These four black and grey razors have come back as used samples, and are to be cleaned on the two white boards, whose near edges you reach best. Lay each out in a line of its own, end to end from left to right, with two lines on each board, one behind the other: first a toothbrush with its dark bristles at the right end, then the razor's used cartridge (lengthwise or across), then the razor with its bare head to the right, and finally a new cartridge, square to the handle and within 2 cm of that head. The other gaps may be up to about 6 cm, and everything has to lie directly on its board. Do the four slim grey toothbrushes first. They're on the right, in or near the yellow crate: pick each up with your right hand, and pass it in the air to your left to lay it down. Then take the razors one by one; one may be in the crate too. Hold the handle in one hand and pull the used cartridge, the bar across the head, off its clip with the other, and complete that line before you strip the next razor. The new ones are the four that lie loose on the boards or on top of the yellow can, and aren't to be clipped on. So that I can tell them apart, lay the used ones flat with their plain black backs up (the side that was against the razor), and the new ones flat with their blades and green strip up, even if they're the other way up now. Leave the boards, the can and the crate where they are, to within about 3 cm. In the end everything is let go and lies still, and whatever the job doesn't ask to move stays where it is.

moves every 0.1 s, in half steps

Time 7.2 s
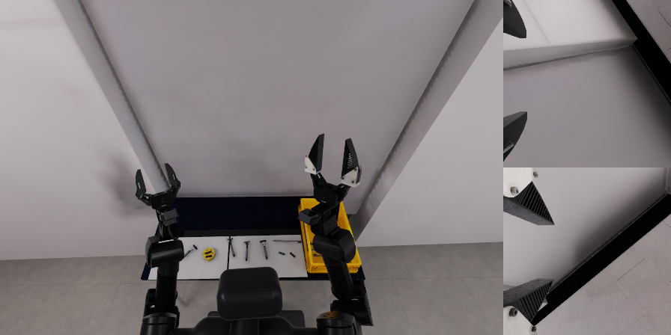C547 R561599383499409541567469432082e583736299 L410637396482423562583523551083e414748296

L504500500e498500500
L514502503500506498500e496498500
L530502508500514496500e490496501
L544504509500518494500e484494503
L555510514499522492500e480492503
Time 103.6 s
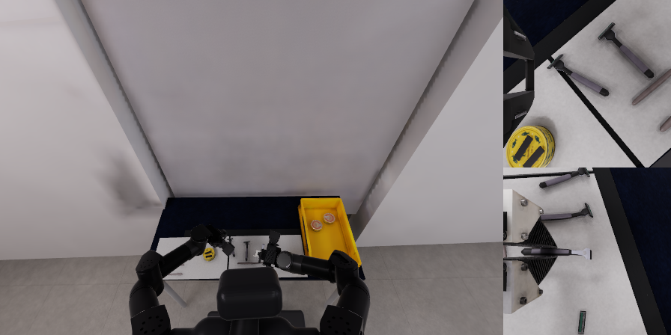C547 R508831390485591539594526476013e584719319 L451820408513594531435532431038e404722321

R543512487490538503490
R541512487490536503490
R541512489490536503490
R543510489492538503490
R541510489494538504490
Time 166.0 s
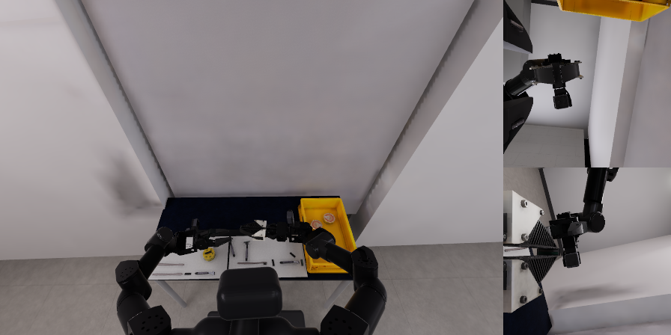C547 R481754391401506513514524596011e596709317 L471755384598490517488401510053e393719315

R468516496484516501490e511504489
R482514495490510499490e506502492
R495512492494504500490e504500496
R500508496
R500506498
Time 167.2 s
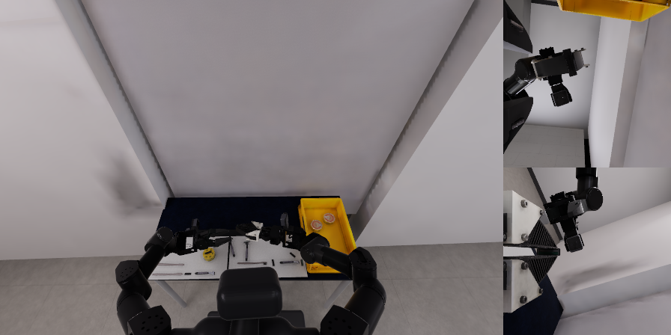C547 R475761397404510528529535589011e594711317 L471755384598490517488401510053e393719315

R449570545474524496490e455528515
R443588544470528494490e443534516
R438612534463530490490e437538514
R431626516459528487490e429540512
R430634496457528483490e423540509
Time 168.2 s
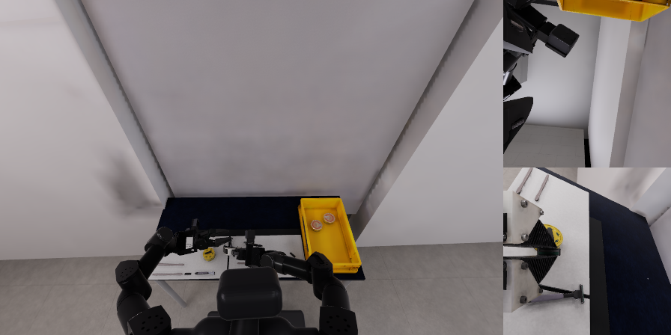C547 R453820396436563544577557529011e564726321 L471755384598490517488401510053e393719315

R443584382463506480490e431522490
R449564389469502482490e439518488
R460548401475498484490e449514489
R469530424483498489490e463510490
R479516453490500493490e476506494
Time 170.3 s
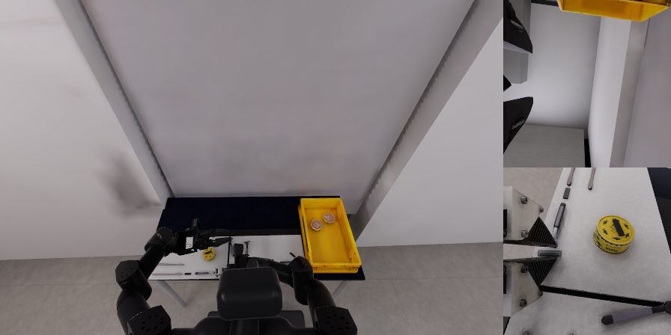C547 R443842369443579520582555517018e547729318 L471755384598490517488401510053e393719315

hold
hold
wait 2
R520474495
R539448488
R532460496
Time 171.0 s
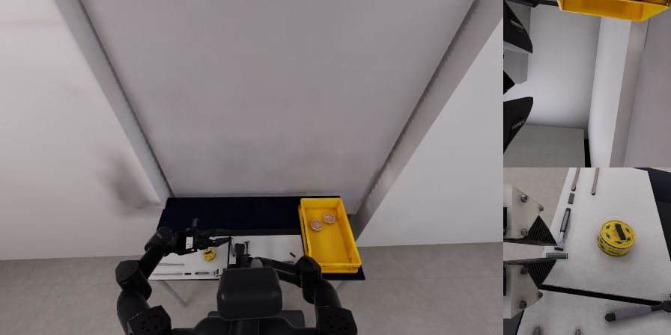C547 R446837367443580519582555517020e554729319 L471755384598490517488401510053e393719315

R520486507
R506498504
R498496500
hold
hold
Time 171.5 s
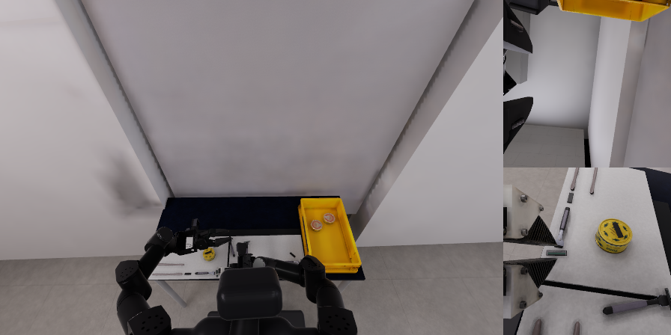C547 R448836367443580520582555517020e558727320 L471755384598490517488401510053e393719315

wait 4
R552506535499506490500e511486513
R666506603492518465500e534454536
R755486656491528449500e553424553
R672472627500520470500e538444536
R607464583503512484500e527460524
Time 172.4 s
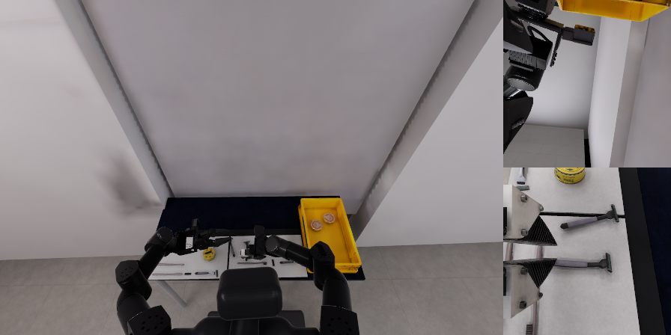C547 R484834389467592522594533501020e564718327 L471755384598490517488401510053e393719315

R549486521497504492500e511482509
R527494516
R504500502
R500504496
R500502496
R500502496
R498502498
hold
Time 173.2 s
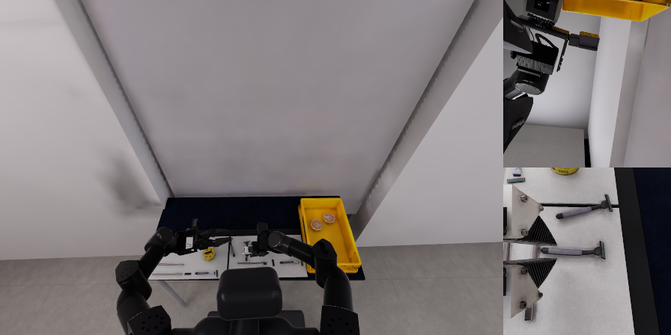C547 R489832392470593521595531499020e566716328 L471755384598490517488401510053e393719315

hold
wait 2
L504510494500500504500e496500496
L517538479503508516500e498498500
L531580456506520530500e505496508
L538610440511528545500e511492515
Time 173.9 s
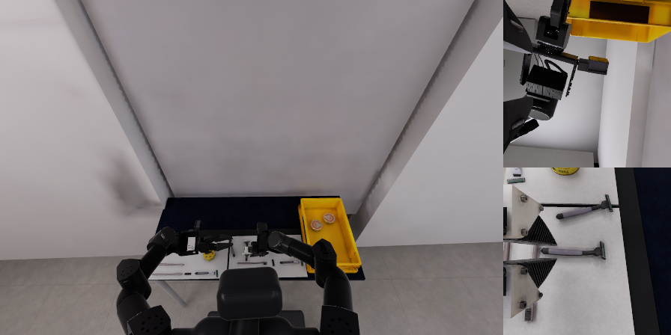C547 R488833392470593521595531499020e566716328 L475767379599506508506400507053e393718316

L531636428517536555500e511488517
L511654421524542562500e513486521
L487662423530548566500e515482523
L458658433536554568500e514480525
L435646452542558567500e514478525
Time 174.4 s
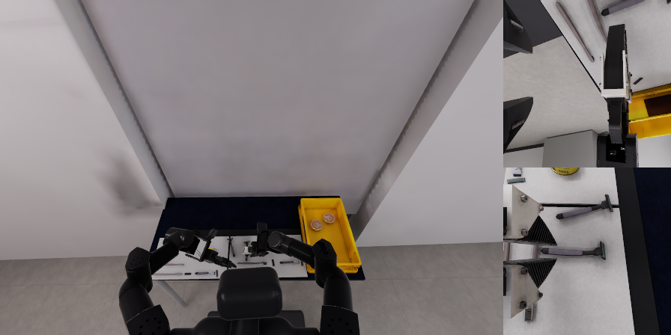C547 R488833392470593521595531500020e566716328 L470809361574564481557425467053e396714321

L418626473546560561500e513476523
L410604492549562555500e511474521
L415580511547562547500e511474521
L427556519544560539500e511474519
L438538524540556533500e509474517
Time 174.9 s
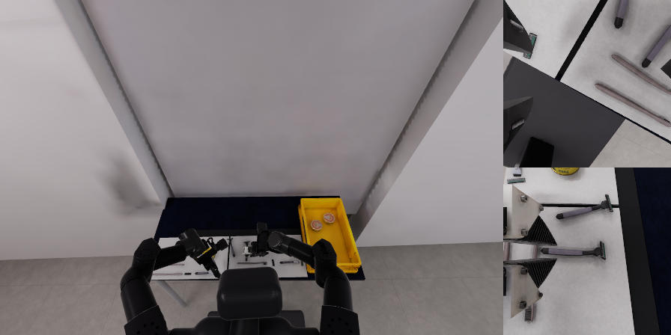C547 R488833392470593521595531500020e566716328 L447832364527596491546479414053e398708326

L454524523533550524500e507478514
L471516518525542518500e505482510
L479510513519532513500e503486508
L490504503510518507500e502490504
L498500500502508502500e502496502
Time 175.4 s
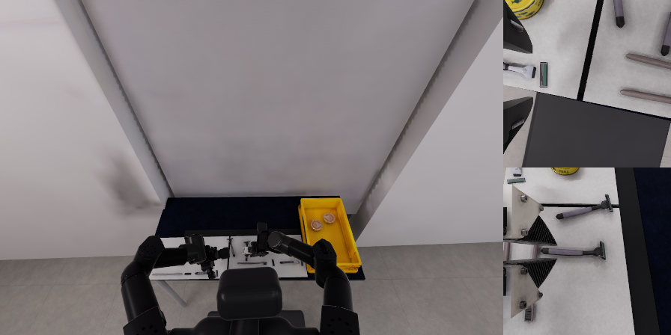C547 R488833392470593521595531500020e566716328 L441835368514599502520499402053e400704328

hold
hold
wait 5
L504522500
L506542500
L506548496
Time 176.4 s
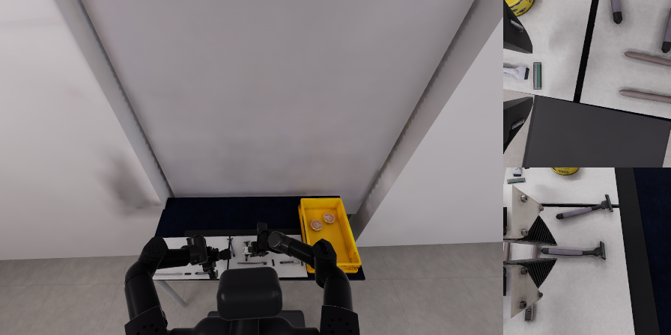C547 R488833392470593521595531500020e566716328 L442840369514599502519500402053e402707329

L502544498
L502532500
L500526498
L500514500500500500460
L500504498500500500460
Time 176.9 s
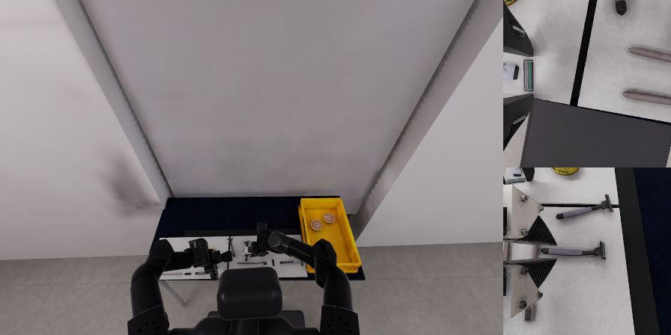C547 R488833392470593521595531500020e566716328 L443846369514599503519500402042e406712328

L498500500500500500460
L498504494500500500463
L498504496500500500463
L498504494500500500463
L498500494
L498494496500502500490
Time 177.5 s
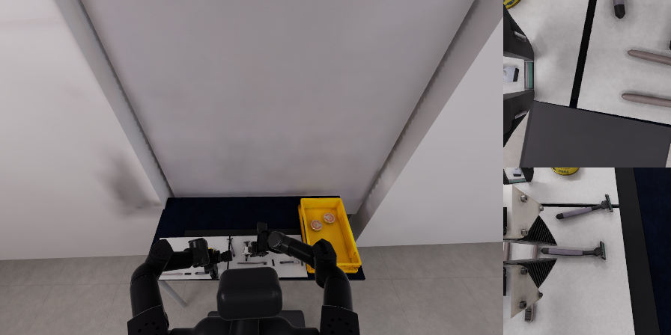C547 R488833392470593521595531500020e566716328 L443846369514599503519500402037e406712328

L500496496498514500490
L500498500500526500490
L500500504502524500490
L498502504500516502490
L498502504500508502514
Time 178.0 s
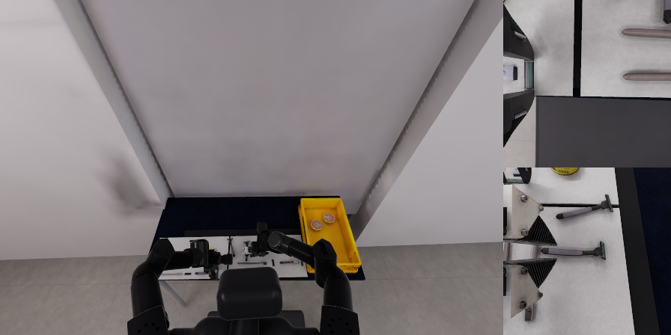C547 R488833392470593521595531500020e566716328 L444846368514599500502499400038e406711329

L498500504502502500512
L498500502500500500510
L498500502500500500505
hold
hold
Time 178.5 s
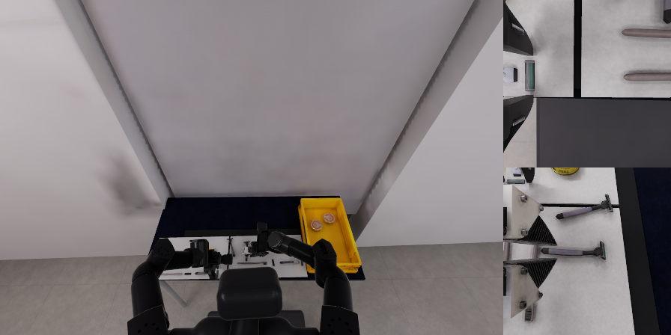C547 R488833392470593521595531500020e566716328 L443846368514599500501500400048e406710329

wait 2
L498478500
L494456500
L494446504
L494446504
L498468500
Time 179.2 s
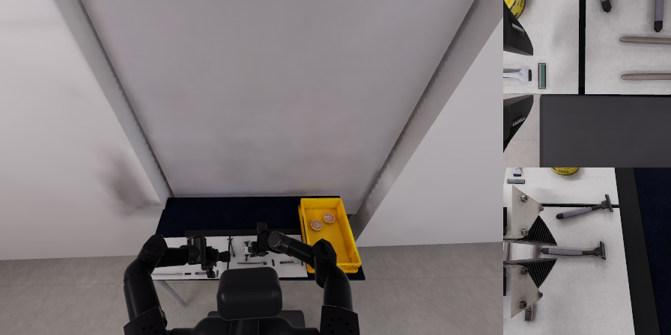C547 R488833392470593521595531500020e565716328 L442836369514599501501500400048e401704330

L500488500
hold
hold
hold
R492528503500500500508
R483550509500502500508
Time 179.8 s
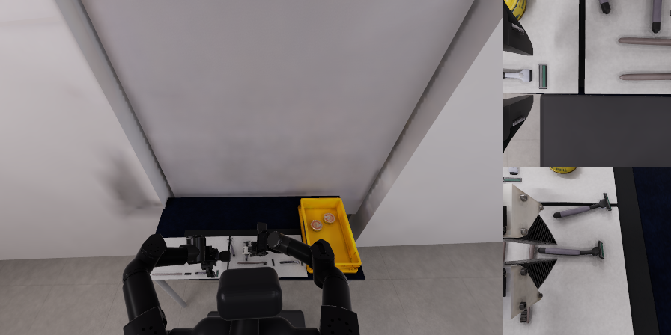C547 R488836393470593522595531499023e563717328 L442835369514599500501500400048e401703330

R484542501500500498507
R480530499
R482528505
R490520503498500500473
R492506497498500500472
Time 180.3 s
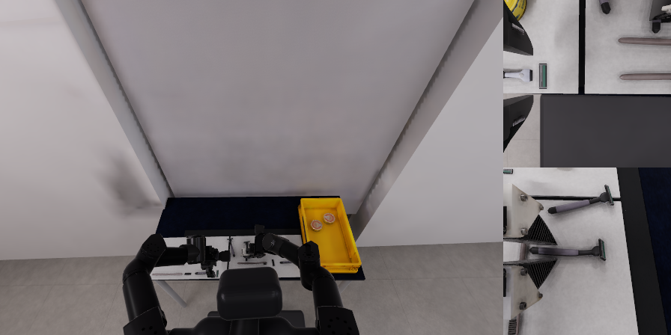C547 R485843394470593521595531499017e552719327 L442835368514599500501500400048e401703330

R496500498500500500480
R500498498500500500488
R502498500500500500488
R504500502500502500488
R504492502
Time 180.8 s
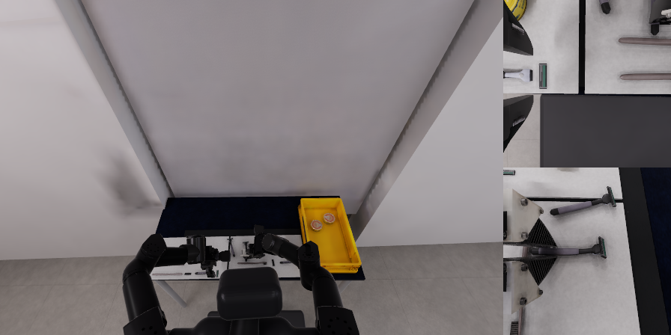C547 R485843393470593521595530499013e553719327 L442835368514599500501500400048e401703330

R504484502
R502466504
R501448508
R501462510
R505484512
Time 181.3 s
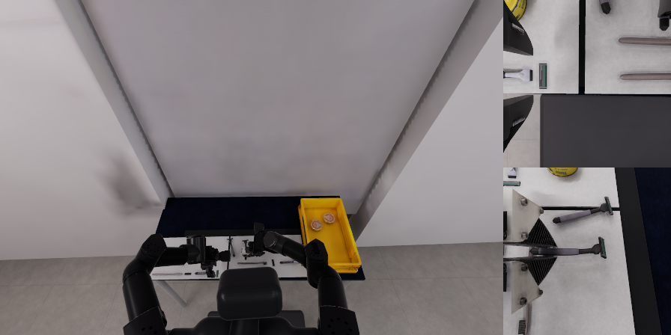C547 R484836393470593521595531499013e558717328 L442835368514599500501500400048e401703330

R506496506
R502498502
R502498504
R500498504
hold
hold
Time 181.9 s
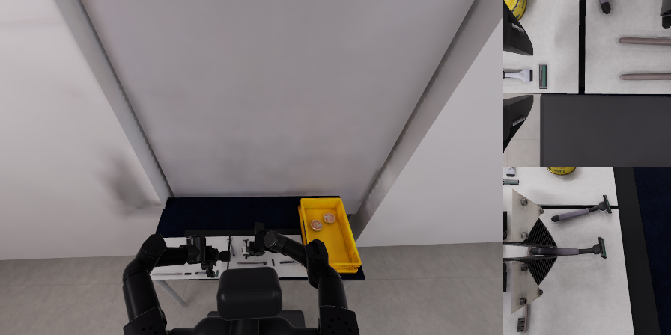C547 R485836393470593521595531499013e559717328 L442835368514599500501500400048e401703330

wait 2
R504488496e516498499
R513466491e542490501
R519462491e548488499
R518478501e528492500
R510494505
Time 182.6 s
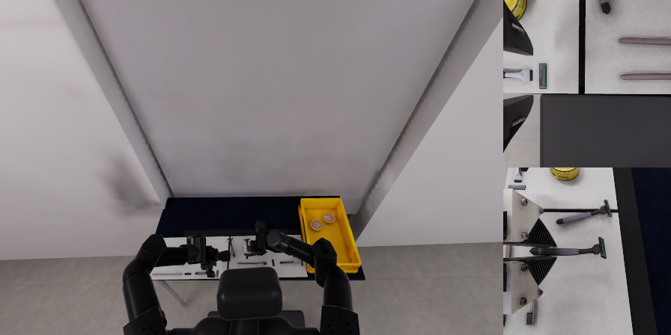C547 R487830392470593521595531499013e565716328 L442835368514599500501500400048e401703330

hold
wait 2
R492496499500502502490e500502498
R464486498497510510490e498510494
R428470493495518520490e499522486
R403454486492528528490e497534478
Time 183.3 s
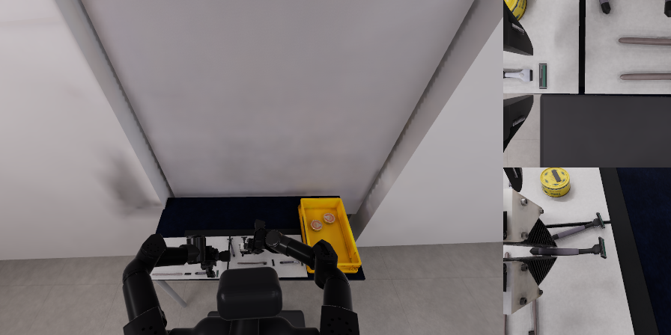C547 R478824394464590524591539488013e565718326 L442835368514599500501500400048e401703330

R387438481486536535490e498542470
R393426479480544539490e496550462
R413418484473552540490e499554454
R435416482465556542490e499556448
R467420482457556541490e502556442
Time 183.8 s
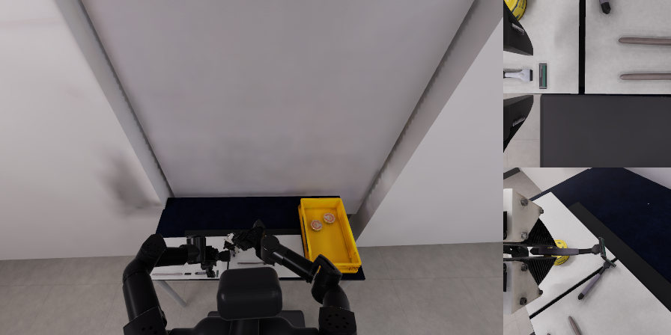C547 R458802394446580526557557442014e565729317 L442835368514599500501500400048e401703330

R495428480451556541490e504556436
R520438475449556541490e506552432
R534450464448550537490e506548430
R547462457448544535490e506542432
R551466457452540533490e506536434
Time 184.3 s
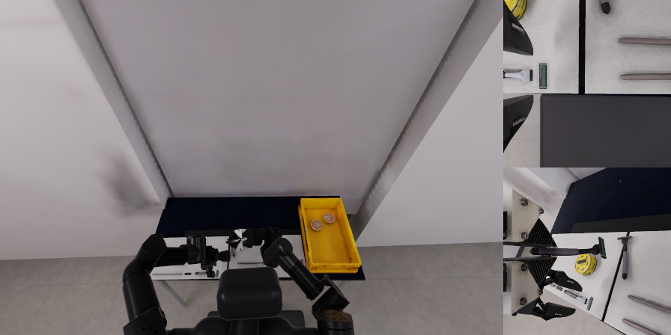C547 R467786389432570521504532405014e567740302 L442835368514599500501500400048e401703330

R551474457456532527490e504530440
R543480459465524522490e501524450
R530486468475518516490e502516462
R515492477485510511490e502510474
R505498488494502506490e501504488
